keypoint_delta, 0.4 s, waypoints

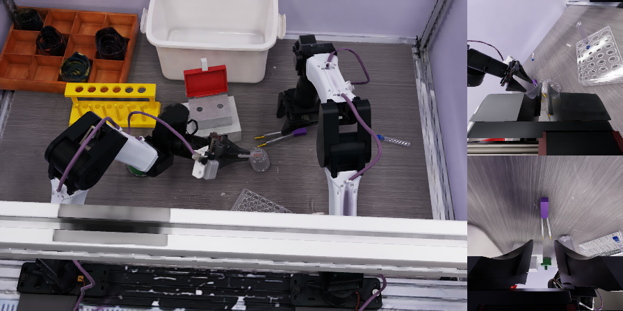R 136 1218 800, -7 100 -2, 20 -1 -98, 47. L 30 1182 682, 97 12 -20, -23 70 -67, 11. Camera 1284, 0 87 50, 100 0 0

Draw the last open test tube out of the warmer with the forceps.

R500504501498500502500498493 L503480496503511526497535520
